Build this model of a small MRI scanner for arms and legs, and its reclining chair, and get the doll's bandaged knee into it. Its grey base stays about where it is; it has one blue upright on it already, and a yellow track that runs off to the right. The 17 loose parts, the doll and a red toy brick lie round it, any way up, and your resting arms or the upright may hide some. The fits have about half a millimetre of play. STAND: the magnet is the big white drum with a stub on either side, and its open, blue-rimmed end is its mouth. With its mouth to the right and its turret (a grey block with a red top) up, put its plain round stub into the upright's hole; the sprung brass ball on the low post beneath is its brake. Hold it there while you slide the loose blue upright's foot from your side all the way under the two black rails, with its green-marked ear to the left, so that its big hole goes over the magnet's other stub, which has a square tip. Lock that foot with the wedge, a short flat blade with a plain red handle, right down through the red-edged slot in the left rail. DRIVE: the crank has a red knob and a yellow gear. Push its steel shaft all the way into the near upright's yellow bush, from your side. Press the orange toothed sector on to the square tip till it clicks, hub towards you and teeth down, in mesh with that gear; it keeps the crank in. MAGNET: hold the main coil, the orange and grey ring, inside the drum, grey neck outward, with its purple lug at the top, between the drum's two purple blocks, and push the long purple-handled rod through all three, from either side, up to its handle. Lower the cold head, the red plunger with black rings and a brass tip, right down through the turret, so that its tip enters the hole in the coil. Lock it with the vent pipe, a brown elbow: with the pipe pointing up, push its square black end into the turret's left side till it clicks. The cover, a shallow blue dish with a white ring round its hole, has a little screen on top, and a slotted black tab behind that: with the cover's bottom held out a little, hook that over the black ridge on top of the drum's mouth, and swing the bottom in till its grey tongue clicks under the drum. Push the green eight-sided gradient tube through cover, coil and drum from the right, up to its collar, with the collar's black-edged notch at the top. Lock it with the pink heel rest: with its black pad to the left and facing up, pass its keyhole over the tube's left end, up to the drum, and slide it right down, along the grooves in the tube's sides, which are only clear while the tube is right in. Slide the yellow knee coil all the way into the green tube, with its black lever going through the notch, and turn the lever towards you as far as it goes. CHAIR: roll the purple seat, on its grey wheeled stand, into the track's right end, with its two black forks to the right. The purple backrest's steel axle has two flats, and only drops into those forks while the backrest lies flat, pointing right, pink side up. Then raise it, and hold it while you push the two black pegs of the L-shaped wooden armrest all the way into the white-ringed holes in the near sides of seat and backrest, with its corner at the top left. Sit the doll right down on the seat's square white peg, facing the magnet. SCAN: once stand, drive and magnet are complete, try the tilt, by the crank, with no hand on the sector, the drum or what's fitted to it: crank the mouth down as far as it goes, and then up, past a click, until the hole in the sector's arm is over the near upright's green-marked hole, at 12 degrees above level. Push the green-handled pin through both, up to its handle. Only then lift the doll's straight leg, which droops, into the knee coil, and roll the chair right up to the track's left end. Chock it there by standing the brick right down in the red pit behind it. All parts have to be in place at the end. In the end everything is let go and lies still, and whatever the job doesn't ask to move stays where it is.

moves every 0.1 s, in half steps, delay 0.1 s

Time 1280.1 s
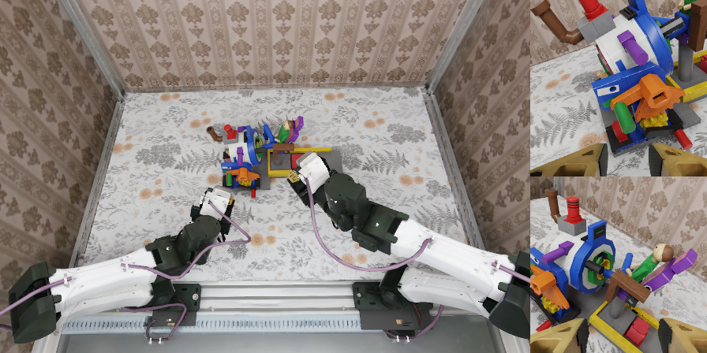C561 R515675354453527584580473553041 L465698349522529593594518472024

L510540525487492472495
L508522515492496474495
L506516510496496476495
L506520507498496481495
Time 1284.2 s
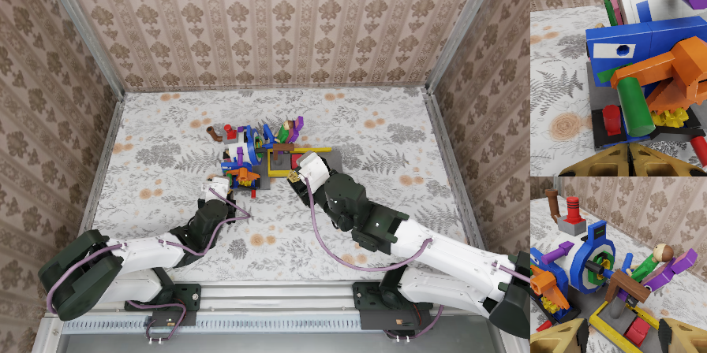C561 R515675354453527584580473553041 L465714360518538591598499480000

L515474511505502498500
L511478510
L506488505
L506488505
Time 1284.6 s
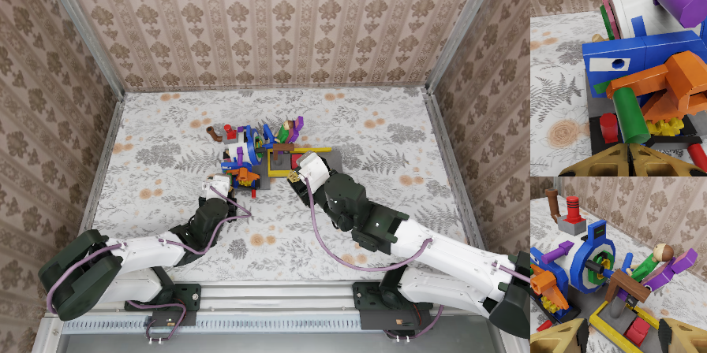C561 R515675354453527584580473553041 L466712361519536591598499480000

L506488505
L506488505
L505488504
L506488505
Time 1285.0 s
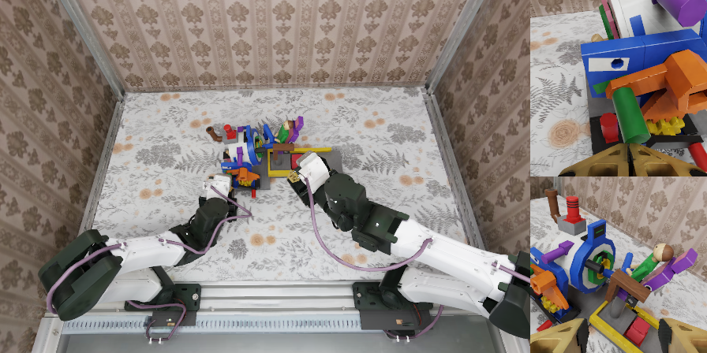C561 R515675354453527584580473553041 L466712361519537591598500480000

L506488505
L506488505
L506488505
L506488505
L507488494
L510488485504502497500
L508490473504502497506
L503490461504500497506
L492472465504498500509
L480464468505496504508
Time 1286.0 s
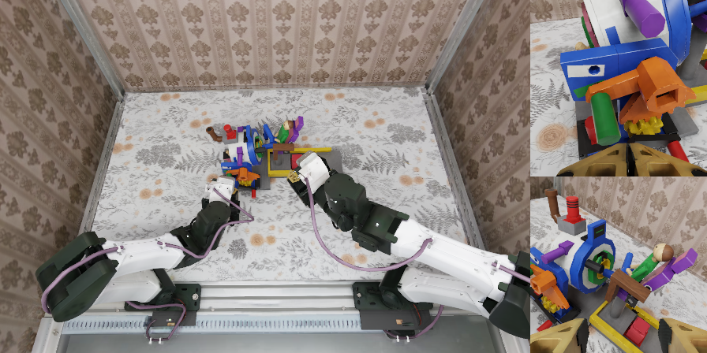C561 R515675354453527584580473553041 L470709358524534591597499475003

L473440467506498512521
L476420462510504516518
L477410451516510523524
L475420441519512531515
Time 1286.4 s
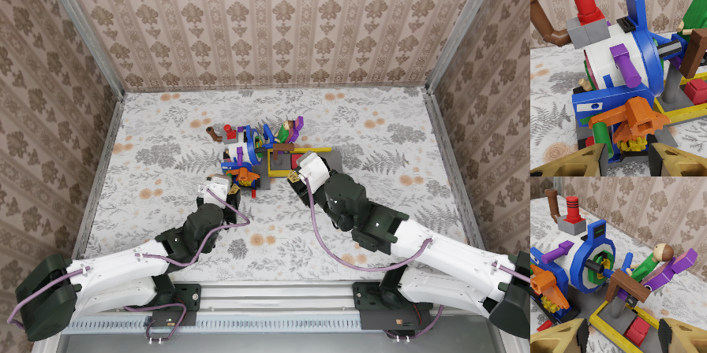C561 R515675354453527584580473553041 L470694353528525593596498472029

L476460440518512537508
L475490446517508539500
L473510459516504536500
L474522475510498531500
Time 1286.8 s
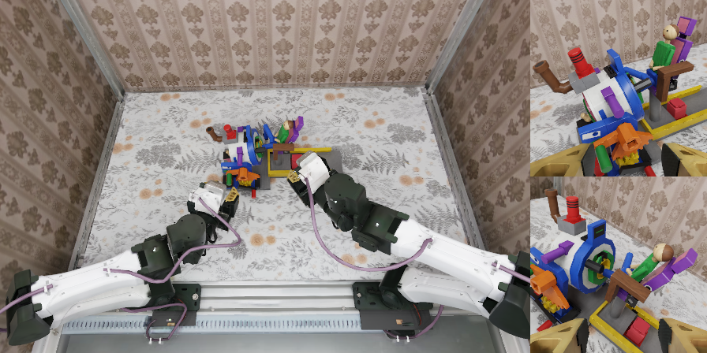C561 R515675354453527584580473553041 L470680344536515592592508462040

L477542483506496525500
L480556486504496524500
L483560485503498521500
L485550486504498515500
